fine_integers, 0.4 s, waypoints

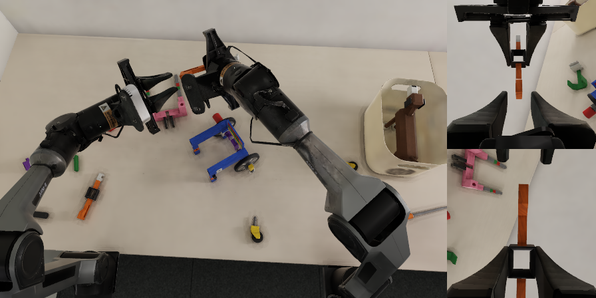R 419 48 299, 66 37 -65, 56 34 76, 26. L 372 136 295, 66 -74 -16, -55 -33 -77, 26. Camera -3 0 878, 37 2 -93, 6 -100 0
41947,4778,29860,12521,21916,9904,2564,37204,13579,29454,-15315,18072,-20182,2584

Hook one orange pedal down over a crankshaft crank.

41963,4761,29865,12509,21910,9894,0,37835,12801,29343,-15358,18050,-20227,2720
